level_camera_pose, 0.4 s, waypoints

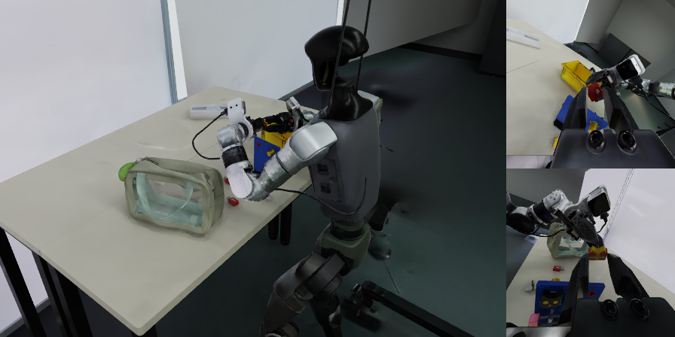R 34 589 1230, -83 -15 -53, -47 -33 82, 24. L 20 569 1215, 47 18 86, 81 -48 -34, 19. Camera 760, 0 52 86, 100 0 0
R508647557417485447453467582024 L505642554547518586581452466019

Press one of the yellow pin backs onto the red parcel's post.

R509648559417489445451469581009 L501645547546525585584458467029
